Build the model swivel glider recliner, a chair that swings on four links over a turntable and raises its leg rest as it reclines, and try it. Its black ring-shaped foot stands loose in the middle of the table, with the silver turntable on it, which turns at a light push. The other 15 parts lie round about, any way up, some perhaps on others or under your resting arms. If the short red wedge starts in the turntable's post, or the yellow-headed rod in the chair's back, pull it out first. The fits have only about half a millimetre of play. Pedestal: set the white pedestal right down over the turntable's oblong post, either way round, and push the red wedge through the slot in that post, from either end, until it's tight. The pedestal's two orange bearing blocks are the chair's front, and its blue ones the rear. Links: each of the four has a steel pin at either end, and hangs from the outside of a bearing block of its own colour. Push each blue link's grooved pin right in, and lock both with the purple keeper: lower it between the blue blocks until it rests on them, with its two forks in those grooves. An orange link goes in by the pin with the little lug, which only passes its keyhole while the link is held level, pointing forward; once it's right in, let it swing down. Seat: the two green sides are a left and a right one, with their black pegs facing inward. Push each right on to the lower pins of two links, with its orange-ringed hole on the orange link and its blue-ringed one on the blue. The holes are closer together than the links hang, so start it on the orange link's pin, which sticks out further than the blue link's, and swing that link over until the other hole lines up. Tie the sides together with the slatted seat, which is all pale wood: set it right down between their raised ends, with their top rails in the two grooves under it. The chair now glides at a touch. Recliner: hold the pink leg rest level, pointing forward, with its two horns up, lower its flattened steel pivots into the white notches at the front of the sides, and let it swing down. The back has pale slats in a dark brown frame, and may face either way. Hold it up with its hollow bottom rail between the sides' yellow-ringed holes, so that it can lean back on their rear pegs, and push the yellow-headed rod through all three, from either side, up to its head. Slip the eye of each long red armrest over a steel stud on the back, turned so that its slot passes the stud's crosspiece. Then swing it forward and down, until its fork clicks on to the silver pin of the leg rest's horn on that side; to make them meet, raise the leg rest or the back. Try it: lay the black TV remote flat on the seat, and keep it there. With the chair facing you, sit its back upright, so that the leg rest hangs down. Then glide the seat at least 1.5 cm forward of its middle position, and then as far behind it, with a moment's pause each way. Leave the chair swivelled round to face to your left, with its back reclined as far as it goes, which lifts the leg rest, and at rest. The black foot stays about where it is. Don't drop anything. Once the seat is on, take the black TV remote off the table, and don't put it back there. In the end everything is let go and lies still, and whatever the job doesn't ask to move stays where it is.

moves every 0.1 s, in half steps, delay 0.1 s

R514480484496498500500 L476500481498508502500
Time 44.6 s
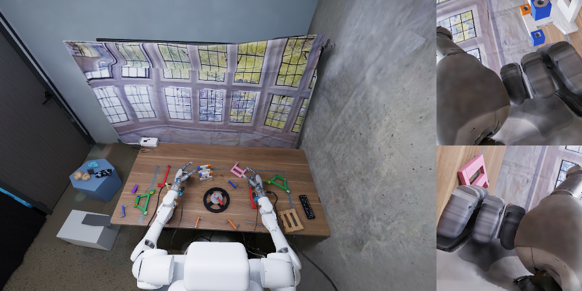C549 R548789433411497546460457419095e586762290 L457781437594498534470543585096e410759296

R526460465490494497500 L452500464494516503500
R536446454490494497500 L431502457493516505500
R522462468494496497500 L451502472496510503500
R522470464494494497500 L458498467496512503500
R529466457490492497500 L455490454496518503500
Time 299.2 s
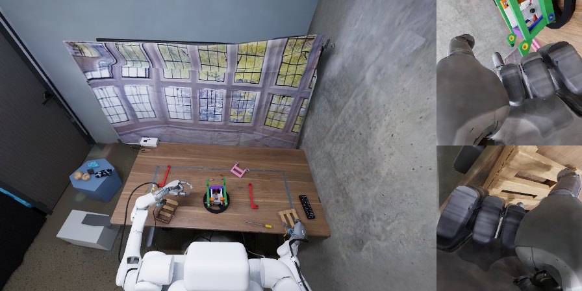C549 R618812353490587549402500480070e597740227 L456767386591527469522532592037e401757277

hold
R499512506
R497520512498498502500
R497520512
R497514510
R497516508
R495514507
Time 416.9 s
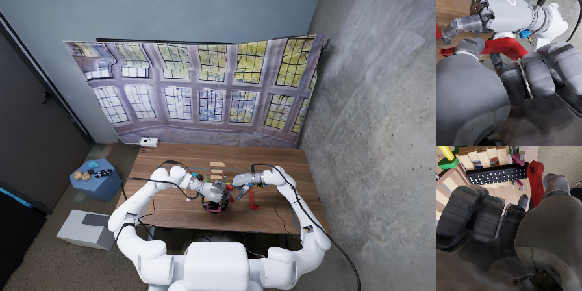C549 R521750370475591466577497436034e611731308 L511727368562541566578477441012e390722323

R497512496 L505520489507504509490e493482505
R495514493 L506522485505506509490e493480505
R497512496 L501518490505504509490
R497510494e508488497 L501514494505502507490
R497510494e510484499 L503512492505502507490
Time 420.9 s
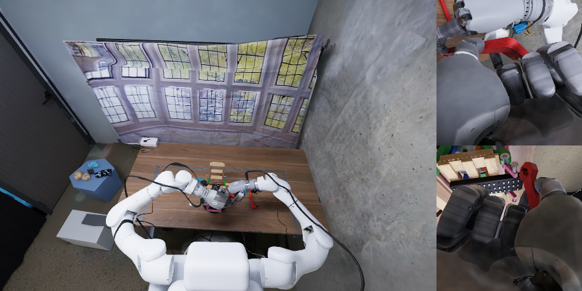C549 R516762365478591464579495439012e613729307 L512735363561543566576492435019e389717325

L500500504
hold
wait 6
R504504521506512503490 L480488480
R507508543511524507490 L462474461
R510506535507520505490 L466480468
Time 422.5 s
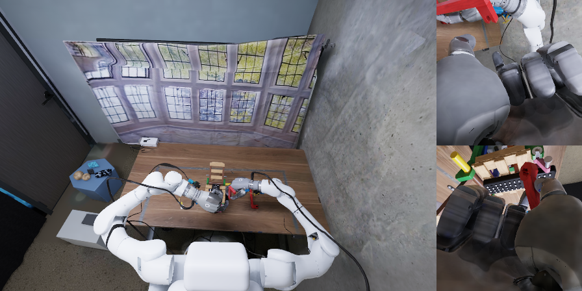C549 R518764377464591481562508422012e617729299 L506722354564544563576481437035e382711318

R510510535507522505490 L511432505482494482500
R508508537507522505490 L515432506482494482500
R507508541509522507490 L517428506480494480500
R508508535509520507490 L515434506482496482500
R510510537509522507490 L515436508480496482500
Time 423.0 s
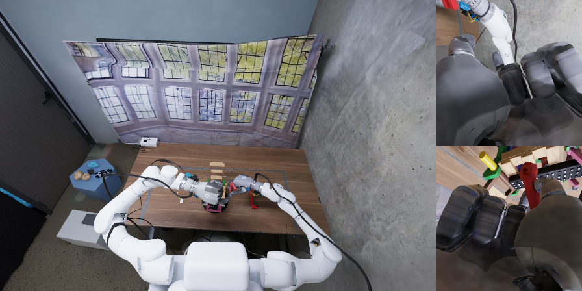C549 R520766388456590496545518413012e617730293 L509705355567544559574459447035e383710319

R509510543509526507490 L515432512478494479500
R508508535507522507490 L511446511482494484500
R504508535509522507490 L508448517480494482500
R506510547513526510490 L509440523474492479500
R504508533507518507490 L506458519482494486500
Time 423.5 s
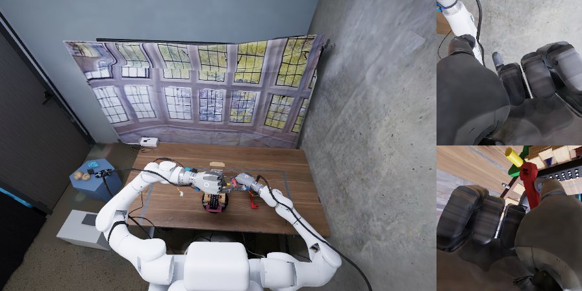C549 R522768398452587514525529408012e616734289 L512690358572543555568439460035e384709321

R504510533507520507490 L501462522480494485500
R508510549511528509490 L500450530472490481500
R504514555513532512490 L497446544469486476500
R502516555513532512490 L495454546466488478500
R477512538507522509490 L490464553466488480500
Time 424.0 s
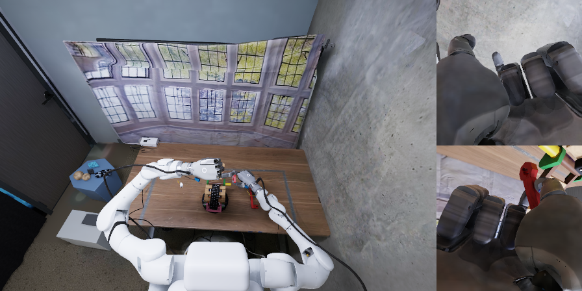C549 R525770411452581534501540408012e611742287 L512677365575542551558421481035e384710321

R455510523503512506490 L487468559466486480500
R463500510 L485476559466486480500
R483496504 L483482558464488482500
R500496504 L481492560464488482500
R500496504 L479494562464488482500
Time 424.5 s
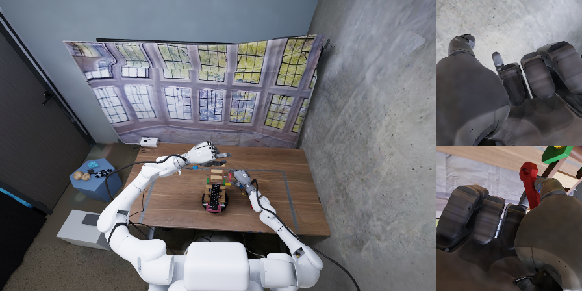C549 R519772415452578540492542409012e605750288 L508669380577543547543411512035e384713320

L476504564464488484500
L474510565463488486500
L472518565463488486500
L470522565461488485500
L468530563461488485500
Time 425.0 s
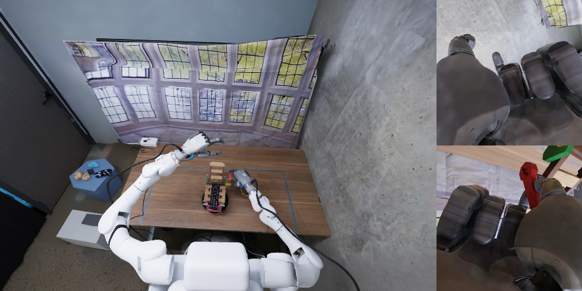C549 R519772415452578540492542410012e604750288 L501670397579546540526415546035e384716318

L468534563463488486500
L479526540477492491500
L479530538475494493500
L475534543469494490500
L480528536477494493500e505516495
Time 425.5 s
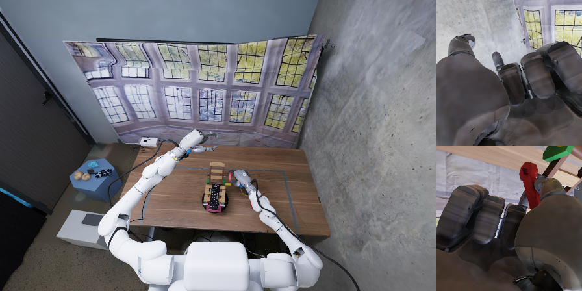C549 R519772415452578540492542410012e604750288 L495675407581547535515426566035e384718316

L482534532477494491500e505520493
L477540538469494486500
L482534530477494491500
L483538528477494491500
L478546532469496488500
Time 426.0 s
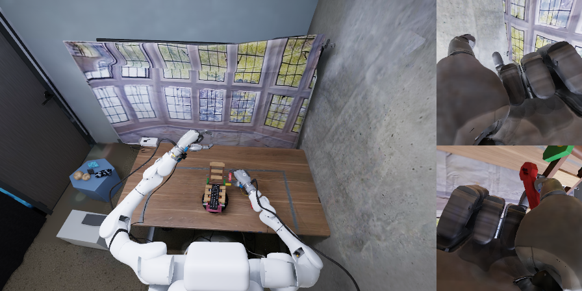C549 R519772415452578540492542410012e604750288 L490683417583547529504442582035e384722315

L483540524475496491500
L483544524477496491500
L481552524471496489500
L483546522475496493500
L484550518475498493500
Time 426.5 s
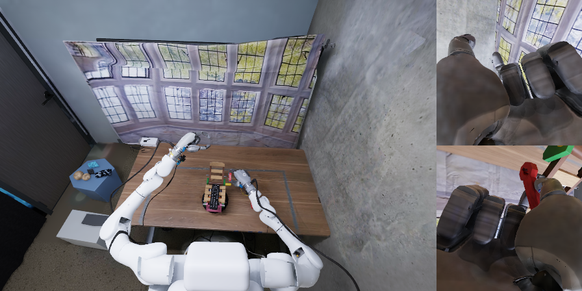C549 R519772415452578540492542410012e604750288 L485694423586546522497461592035e384724313

L482556520471498489500
L482552520475496491500
L484554516475496491500
L484562514471498489500
L486558512475498491500
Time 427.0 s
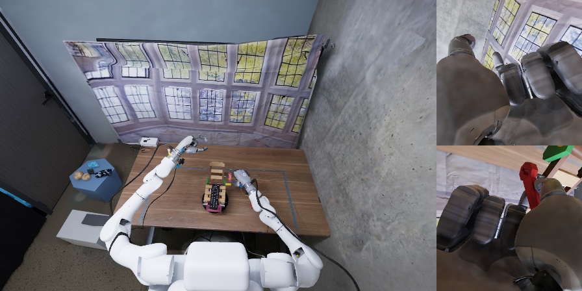C549 R519772415452578540492542410012e604750288 L480707428590542514492485599035e384726311

L489558509475498491500
L489566507471498489500
L487562509475498489500
L489564505475500489500
L490570501471500487500
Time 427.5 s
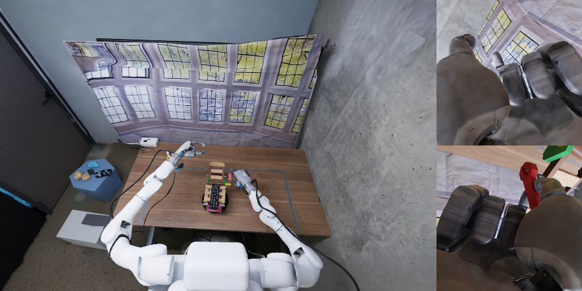C549 R519772415452578540492542410012e604750288 L477719430593537508490504599035e385729310

L492566501475500489500
L494568497475500489500
L495572495473500487500
L495570495473500489500
L495572493473500489500
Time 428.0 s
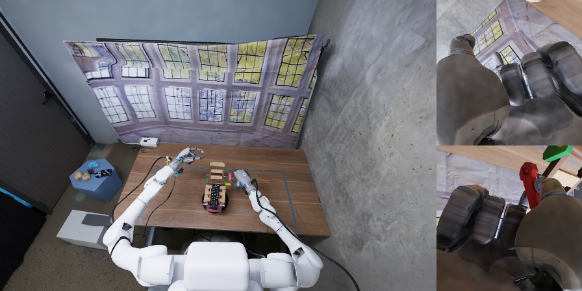C549 R519772415452578540492542410012e604750288 L474735431596528501491527596035e386732308

L495572489473500487500
L497572490475500487500
L499574488475500487500
L500576486474500485500
L500574486473500487500
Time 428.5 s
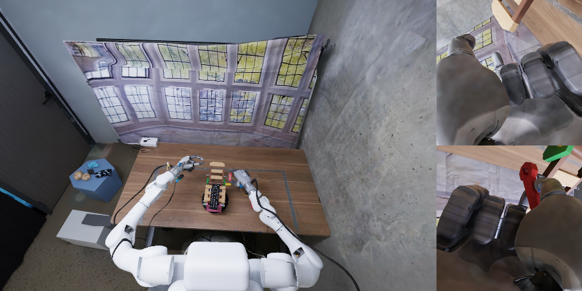C549 R519772415452578540492542410012e604750288 L473751429598517496495547588035e388736306

L502576486473502487500
L504568486475502487500
L503564488479500487500
L503544490485500490500
L513534491489500493500
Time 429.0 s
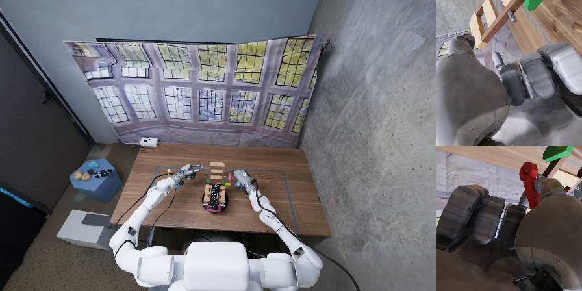C549 R519772415452578540492542410012e604750288 L472767426600506494501563577035e391740305

L521526492491500495500
L525524491493502495500
L519518492493502495500
L515514496494500497500
L515512496496500498500
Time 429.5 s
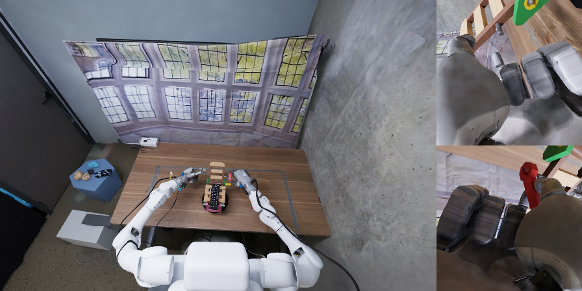C549 R519772415452578540492542410012e604750288 L476773425600502493504568573035e393743306

L515512496496500498500
L515512494494500497500
L513512495494500497500
L511508495
L508504497
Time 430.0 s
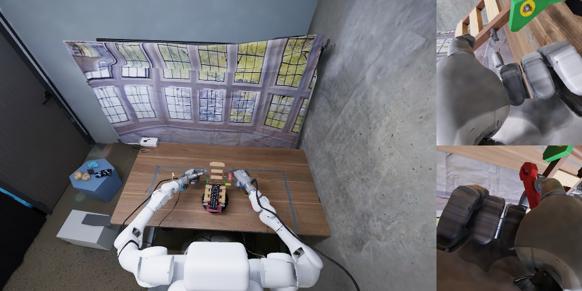C549 R519772415452578540492542410012e604750288 L478775425600501494504571571035e394744306

L504502498
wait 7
R496502502 L512498499
R493502505502500500490 L520498498
R491502505 L527498497502502500500
R493502505502498500490 L525496497
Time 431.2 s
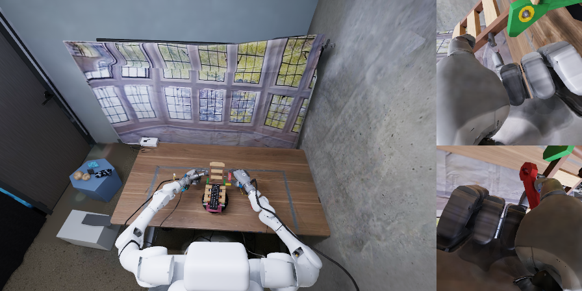C549 R518772416452577541492543410012e604750289 L482776424600500493504571570035e395745306

R494502501 L514494500
L514494500
L516494500
L519496496
L516496498
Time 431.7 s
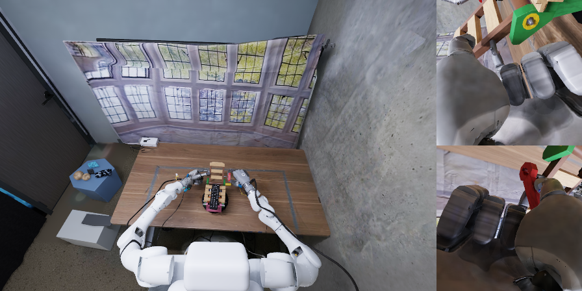C549 R517772416451577541492543410012e603750289 L485776424600500493505571570035e397746307

L510496499
L504496498
L502496500502500500463
L502496500502500500463
L500496500500500500490
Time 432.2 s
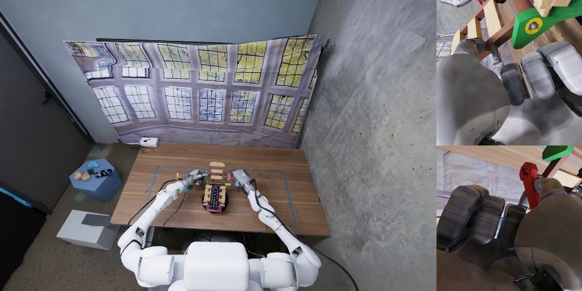C549 R517772416451577541492543410012e603750289 L486776424600500493505571571010e397746307

L500498500500500500492
L500498500500500500492
L500498500500500500492
L500500500
L500502500
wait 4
R500498498502502498490
R498496496505502495490
R495496495
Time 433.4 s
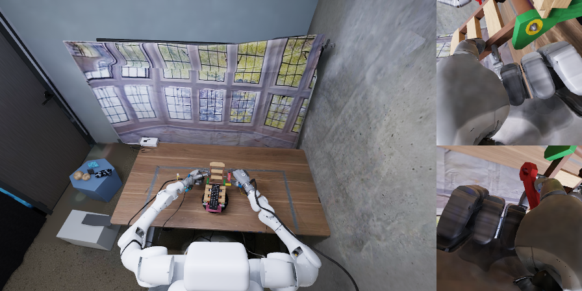C549 R517772416453577543492545411012e603751289 L486775424600500493505571571010e397746307

R495498495500502496490
R496500498
R494500497
R494502499
R496500502
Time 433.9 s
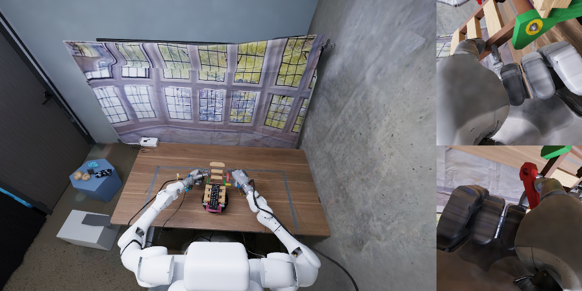C549 R516772415454578543493545411012e603751289 L486775424600500493505571571010e397746307

R492500501
R490500503
R486500502
R492500501
hold
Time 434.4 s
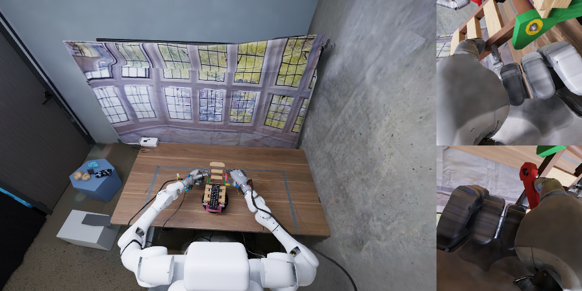C549 R513772416455578544493545411012e601752290 L486776424600500493505571571010e397746307

hold
hold
R494500499
R488500501
R484500500
R486500500500502502490
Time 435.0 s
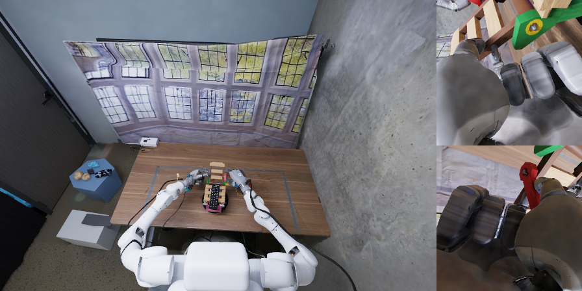C549 R512772416455578544492545411012e600753290 L486776424600500493505571571010e397746307

R492500499
hold
hold
hold
R498502496512498499490
R499504492527498497490
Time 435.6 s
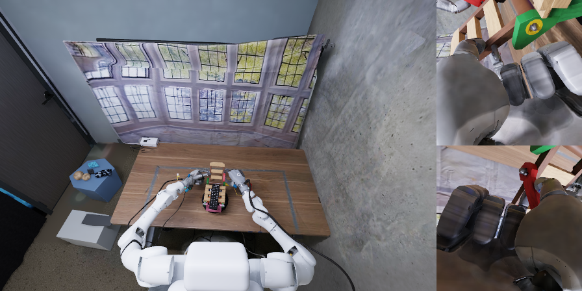C549 R511772416455577545491547412012e599754290 L486775424600500493505571571010e397746307

R499508490533498496490
R499508490530498498490
R499508492530500498490
R499508494530500498490
R499510492518500500514
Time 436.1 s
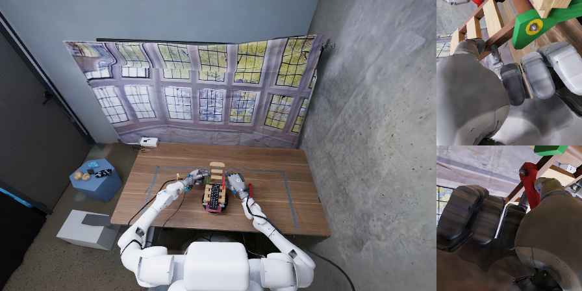C549 R511772414457563564494569428012e598756287 L486775424600500493505571571010e397746307

R499512492504498500512
R499512492500498500510
R501512492
R503512494
R501514494
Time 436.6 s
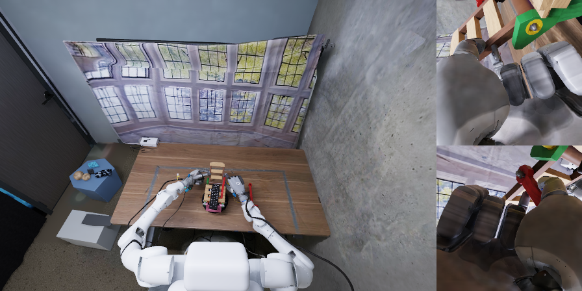C549 R510774413456559567494573432019e597757286 L486775424600500493505571571010e397746307

R501514494
R501514494
R500512496498500500509
R500510498498500500509
R500504498500500500505
